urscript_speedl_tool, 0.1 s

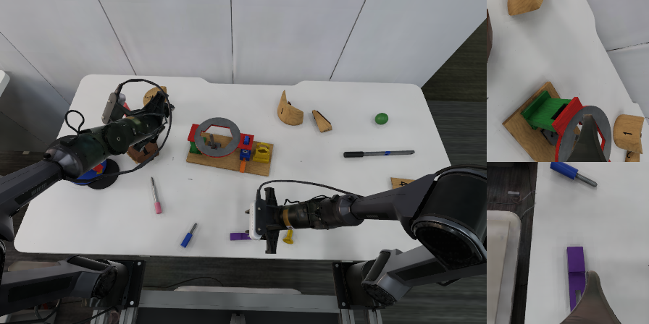R 32 681 151, -65 75 8, 1 -9 100, 46. L -200 536 396, 21 65 73, 51 -71 48, 56. Camera 765, 2 90 44, 100 -2 0

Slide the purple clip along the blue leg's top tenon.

speedl(in_tool([-0.007, -0.020, 0.004, 0.11, 0.06, 0.02]), a=5) # right
rq_move(134) # right
speedl(in_tool([0.000, 0.000, 0.000, 0.00, 0.00, 0.00]), a=5) # left
rq_move(111) # left
